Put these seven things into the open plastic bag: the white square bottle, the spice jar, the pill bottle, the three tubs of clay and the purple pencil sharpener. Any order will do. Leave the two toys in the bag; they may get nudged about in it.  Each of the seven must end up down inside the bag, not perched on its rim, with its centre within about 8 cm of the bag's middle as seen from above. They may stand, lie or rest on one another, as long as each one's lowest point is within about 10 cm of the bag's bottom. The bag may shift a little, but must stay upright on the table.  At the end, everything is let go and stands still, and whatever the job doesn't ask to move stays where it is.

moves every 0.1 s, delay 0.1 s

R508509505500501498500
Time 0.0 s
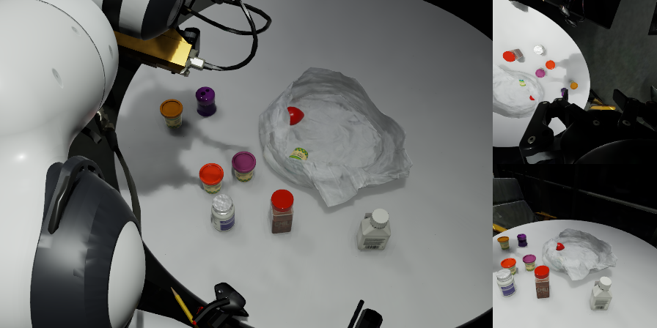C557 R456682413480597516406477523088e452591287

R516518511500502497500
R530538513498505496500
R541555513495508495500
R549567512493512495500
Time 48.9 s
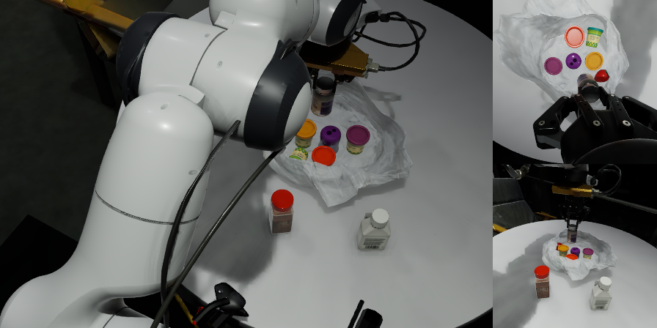C557 R537744454501600500404501528038e487628357

R503537505
R503537503
R503533504
R503524505
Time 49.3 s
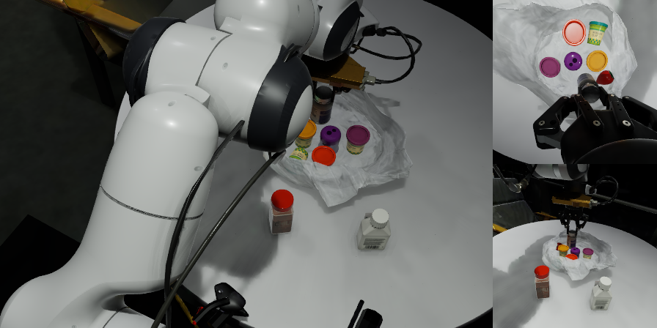C557 R537753454501600501404500529038e488631359

R503517507
R501511502500501500490
R498507497499501500490
R498505497
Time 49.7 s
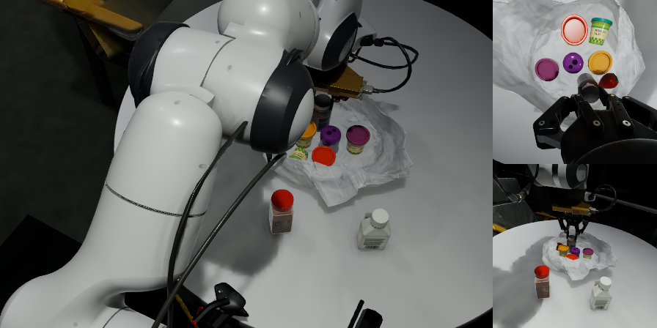C557 R537758454501600500404501529038e488634361

R498503498
R499502498
R499502498
R499502498
R499502498
R499501498500501500514
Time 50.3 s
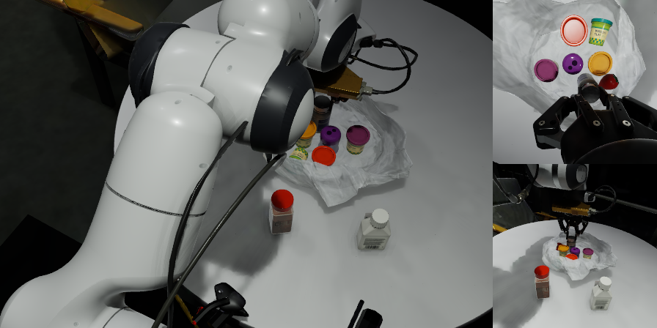C557 R536759453501600500404500529038e488634361

R499501498500501500512
R497492493499501501512
R494484487498501501505
R489475472500503500500
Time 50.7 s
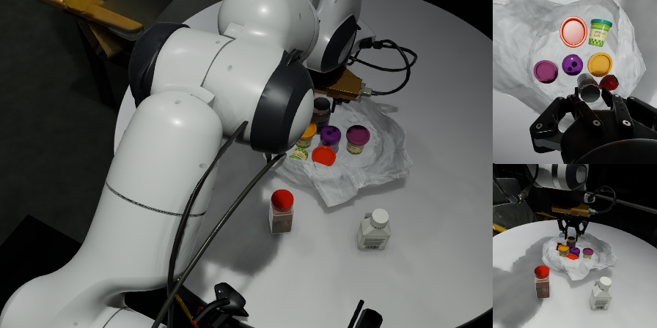C557 R536759453500600500404500529051e488633360

R484468457503505499500
R477467437503508498500
R469469421503510499500
R462474410502512500508
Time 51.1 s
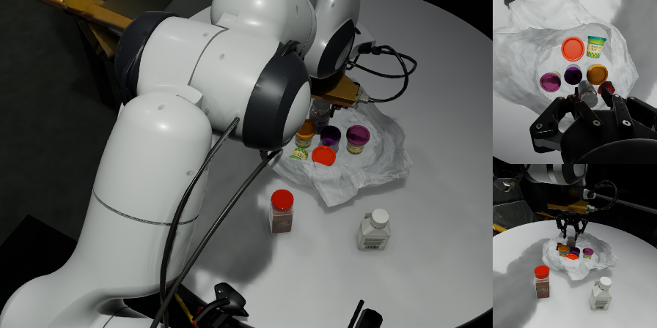C557 R534754444502600501406501535051e486624355

R458477405502512500508
R457479404502512500514
R457479405502512500508
R460480415502510500508
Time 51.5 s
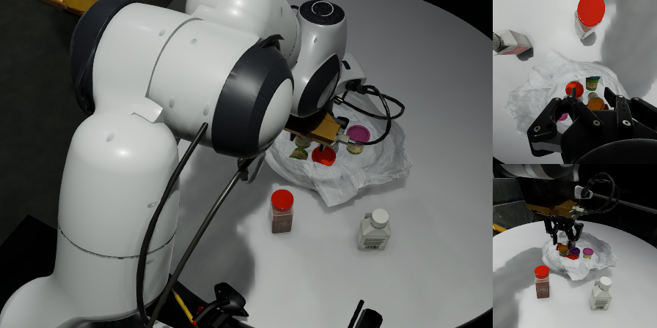C557 R525750419502600500411501546063e480609341

R464481425502508500500
R469484439501504500500
R474487449500502501500
R483489468
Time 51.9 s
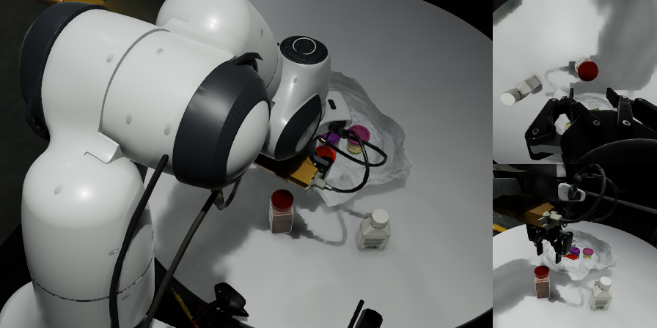C557 R516747397500600499416500554068e474599328

R490491483
R496492494
R498493498
R499494500501498498500
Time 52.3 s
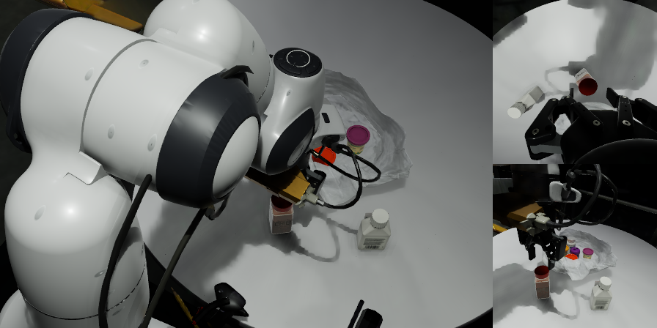C557 R513747391499600499416500555068e472597323

R500494500501498498500
R500494500
R499495500
R499497500
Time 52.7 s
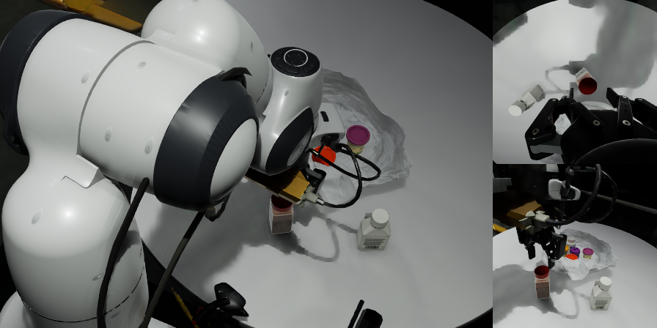C557 R513746391500600499416500554068e472596323

hold
hold
hold
hold
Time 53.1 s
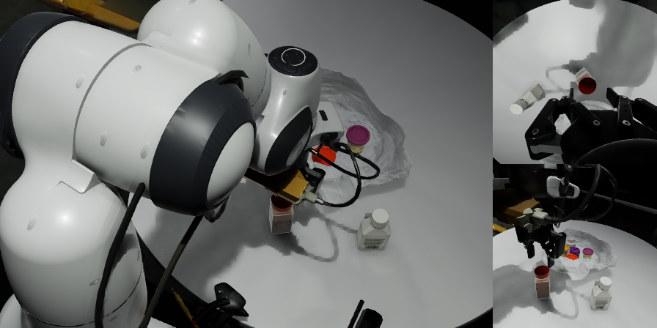C557 R513745391500600500415501553068e471596322

hold
R502509504502507499500
R504516508503513499500
R503525506502511499500
R502531504501507500500
R502531503500504500500
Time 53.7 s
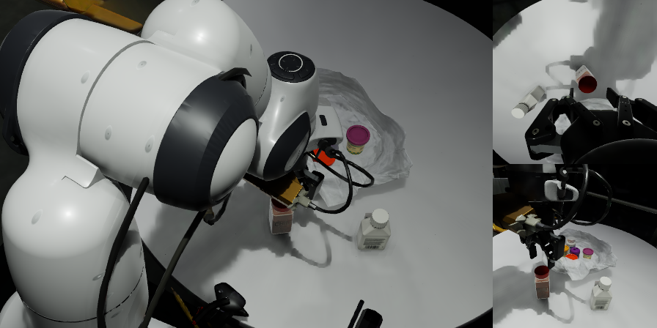C557 R513747392502600502420500560068e472597323

R501528503
R499521501498502502500
R497516498497502503500
R498510500498502503500
